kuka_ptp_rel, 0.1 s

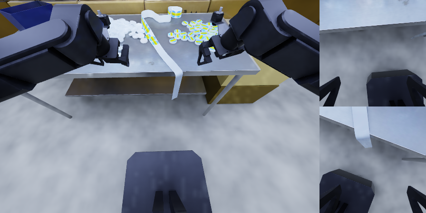R joints -63 43 62 -114 -61 -42 88, 571 -180 165, 36 14 -92, 35 -94 0, 99. L joints 71 -44 -74 118 60 65 -88, 560 196 167, 39 -3 -92, -9 -100 0, 99. Torso joints 120. Base. Camera 218 29 428, 49 -1 -87, -3 -100 -1

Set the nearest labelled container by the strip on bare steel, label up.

SET_base({forward 5.1, left 0.0, turn_left 0.00})
